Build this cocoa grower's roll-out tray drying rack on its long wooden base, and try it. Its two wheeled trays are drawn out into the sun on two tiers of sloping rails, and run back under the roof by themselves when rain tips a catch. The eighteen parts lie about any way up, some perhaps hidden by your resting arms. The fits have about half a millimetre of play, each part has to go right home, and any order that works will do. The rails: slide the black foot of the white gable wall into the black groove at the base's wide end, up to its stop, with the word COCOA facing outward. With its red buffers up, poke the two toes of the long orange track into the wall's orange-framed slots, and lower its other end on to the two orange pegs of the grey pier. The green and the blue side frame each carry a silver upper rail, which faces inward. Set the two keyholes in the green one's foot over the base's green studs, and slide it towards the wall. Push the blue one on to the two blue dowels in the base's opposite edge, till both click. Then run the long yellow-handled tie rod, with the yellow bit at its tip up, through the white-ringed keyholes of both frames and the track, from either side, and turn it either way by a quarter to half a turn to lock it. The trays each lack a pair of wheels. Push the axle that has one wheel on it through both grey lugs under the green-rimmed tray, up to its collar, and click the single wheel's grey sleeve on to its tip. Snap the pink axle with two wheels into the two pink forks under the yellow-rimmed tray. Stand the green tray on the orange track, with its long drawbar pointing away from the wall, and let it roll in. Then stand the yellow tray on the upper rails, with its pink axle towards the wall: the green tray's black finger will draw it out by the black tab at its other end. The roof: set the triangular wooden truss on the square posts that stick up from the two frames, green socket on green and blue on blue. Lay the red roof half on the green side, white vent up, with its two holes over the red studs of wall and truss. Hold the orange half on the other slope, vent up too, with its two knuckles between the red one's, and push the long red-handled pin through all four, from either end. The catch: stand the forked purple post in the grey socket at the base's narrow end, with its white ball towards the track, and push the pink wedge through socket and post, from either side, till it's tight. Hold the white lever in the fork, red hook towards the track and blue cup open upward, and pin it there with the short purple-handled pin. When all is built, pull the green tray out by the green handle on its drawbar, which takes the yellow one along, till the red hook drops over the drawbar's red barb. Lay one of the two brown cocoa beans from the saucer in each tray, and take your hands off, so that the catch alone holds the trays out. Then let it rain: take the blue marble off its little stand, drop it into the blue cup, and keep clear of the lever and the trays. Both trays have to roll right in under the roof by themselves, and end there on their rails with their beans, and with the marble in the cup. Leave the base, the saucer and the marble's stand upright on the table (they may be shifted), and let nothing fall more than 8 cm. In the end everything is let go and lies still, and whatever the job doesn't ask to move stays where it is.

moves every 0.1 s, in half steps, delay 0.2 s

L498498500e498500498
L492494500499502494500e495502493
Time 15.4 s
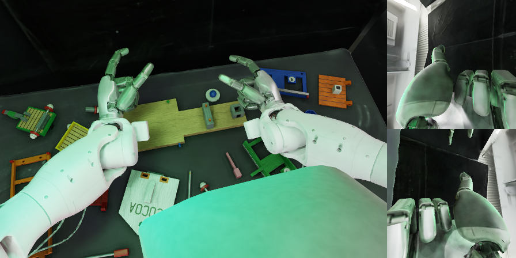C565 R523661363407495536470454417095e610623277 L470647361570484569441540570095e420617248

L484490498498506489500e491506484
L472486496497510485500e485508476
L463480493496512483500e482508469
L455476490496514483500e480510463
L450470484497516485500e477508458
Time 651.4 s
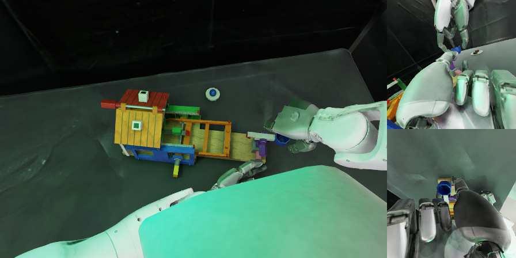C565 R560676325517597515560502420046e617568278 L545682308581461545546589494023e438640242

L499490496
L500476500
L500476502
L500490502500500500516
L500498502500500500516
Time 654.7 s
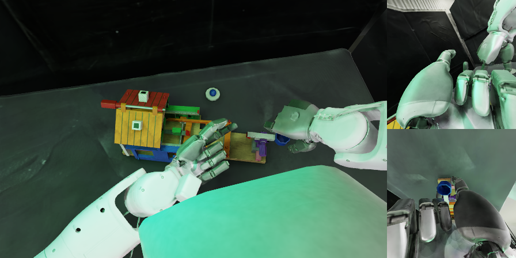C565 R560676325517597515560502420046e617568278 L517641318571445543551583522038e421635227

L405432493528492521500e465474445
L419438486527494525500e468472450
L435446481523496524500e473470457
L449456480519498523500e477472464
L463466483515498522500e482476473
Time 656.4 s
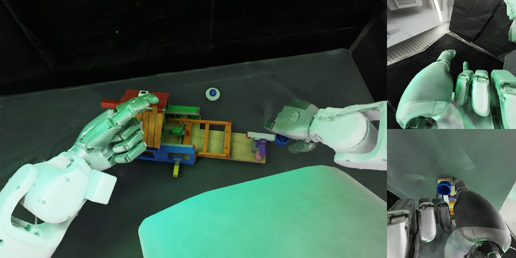C565 R560676325517597515560502420046e617568278 L480616317587459527518577561038e407622207

L376526531529502546500e481460510
L364524520524504547500e482458508
L359522507516504545500e483456504
L364518495511504542500e485458501
L380512487506504534500e487466501
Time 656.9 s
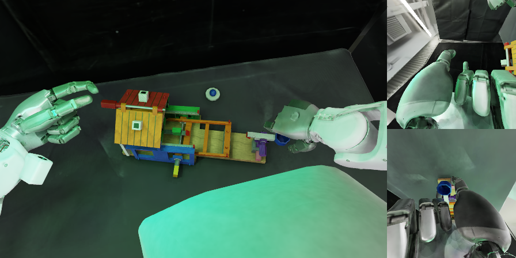C565 R560676325517597515560502420046e617568278 L449623324598490518492562578038e403613210

L407508485500504525500e492474500
L443504489498502516500e496484499
L479498495501500506500e498494498
L496498499
hold
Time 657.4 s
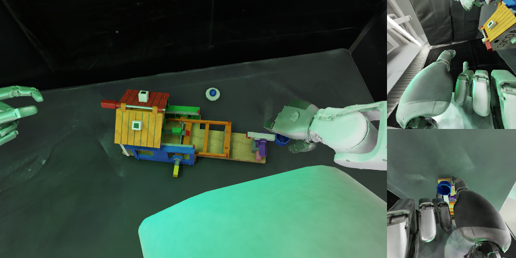C565 R560676325517597515560502420046e617567277 L425626321598513515480556580038e401606210

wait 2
R498488502
R493476505
R492472506
R492474506
R490474506
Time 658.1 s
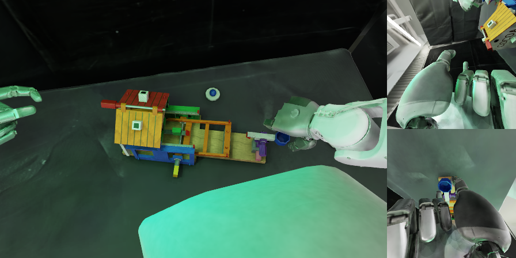C565 R559673326517597515560502420046e617566277 L425626321598513515480556580038e401606210

R491474504
R495484503500500500478
R500496502500500500478
R500500500498500500491
hold
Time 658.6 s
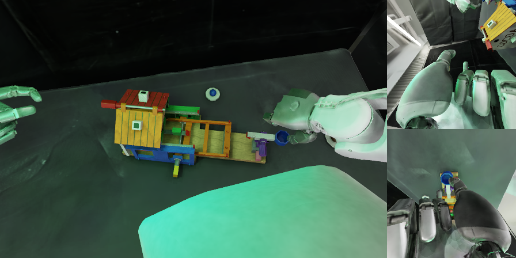C565 R557668327517597515560502420030e618563275 L425626321598513515480556580038e401606210

hold
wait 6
R483498504501504506500e495504505
R434494518497512520500e478516524
R377490527494520534500e457530545
R338488524490528545500e442544554
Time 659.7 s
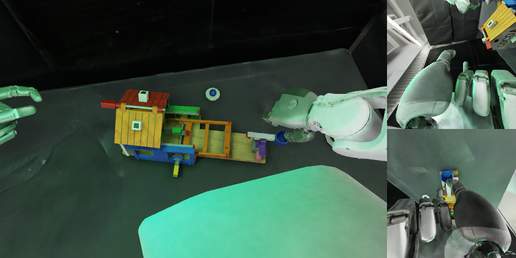C565 R553667328513598514558504418024e616565277 L425626321598513515480556580038e401606210

R329488512483530547500e441552552
R352490501480528541500e447552541
R406494497485518527500e466536525
R464498498495508511500e486514509
R494500499
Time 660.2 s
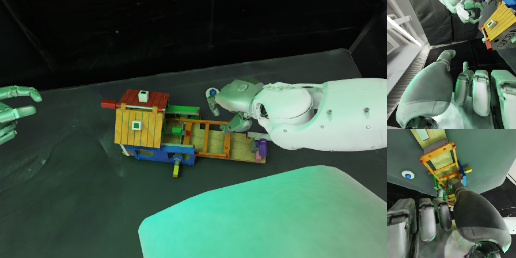C565 R516664332479598502533510406024e604575288 L425626321598513515480556580038e401606210

hold
hold
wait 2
R489506504497502503500e493510505
R461524509491508510500e474532517
R428544510485516519500e453560524
